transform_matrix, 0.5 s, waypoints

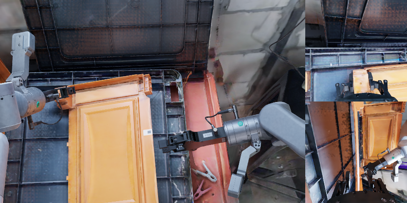R 406 -24 105, 13 97 -22, -3 22 97, 35. L 619 196 94, 50 -32 -80, -20 -95 25, 30. Camera 131 88 914, 44 -12 -89, -26 -96 0
right matrix: -0.991 -0.029 0.132 0.406 0.122 0.223 0.967 -0.024 -0.058 0.974 -0.218 0.105; gripper: 0.035
left matrix: 0.843 -0.204 0.498 0.619 -0.038 -0.945 -0.324 0.196 0.537 0.254 -0.804 0.094; gripper: 0.030

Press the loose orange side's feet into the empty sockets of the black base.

right matrix: -0.991 -0.028 0.131 0.406 0.122 0.223 0.967 -0.024 -0.057 0.974 -0.218 0.105; gripper: 0.034
left matrix: 0.841 -0.208 0.500 0.619 -0.039 -0.944 -0.328 0.193 0.540 0.257 -0.801 0.096; gripper: 0.000
